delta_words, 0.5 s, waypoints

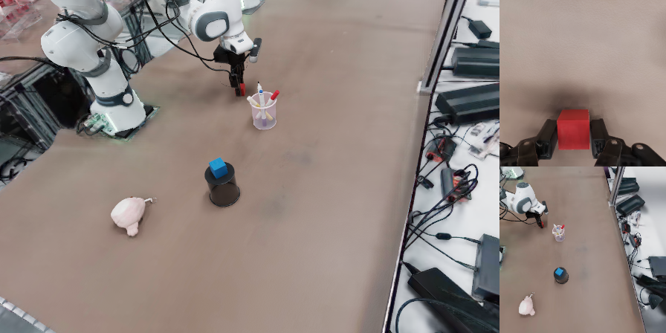R -121 729 1062, 0 100 1, -17 1 -99, 35. Camera 751, -8 74 67, 99 11 0

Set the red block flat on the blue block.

R left 1 up 33 near 12 tipaway 0 close 35
